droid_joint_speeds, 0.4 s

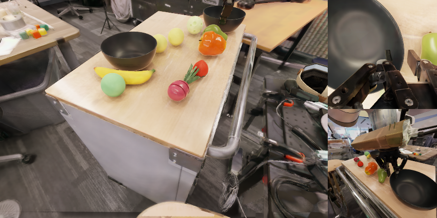R joints -16 -3 -9 -140 -16 143 -23, 449 -234 66, 4 -19 -98, -16 97 -19, 30. Camera 389 460 294, 27 -60 -75, -92 -40 -1

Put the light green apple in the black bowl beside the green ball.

[0.06, 0.29, 0.01, 0.50, 0.36, -0.31, -0.20, 0.17]
